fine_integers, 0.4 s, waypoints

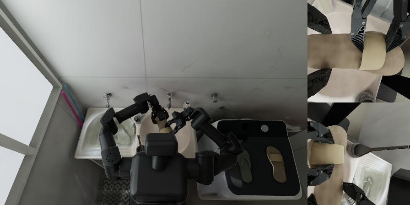R 314 -63 219, -28 64 -71, 94 35 -6, 45. L 410 -29 177, -21 -23 -95, -38 92 -14, 77. Camera -146 13 1398, 52 2 -86, 2 -100 -1
31406,-6314,21916,-14047,-19738,-5123,4492,40950,-2857,17653,5306,-28299,2805,7692

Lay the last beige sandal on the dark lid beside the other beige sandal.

31399,-6207,21922,-14036,-19742,-5125,0,40916,-3021,17734,5261,-28241,2869,9460
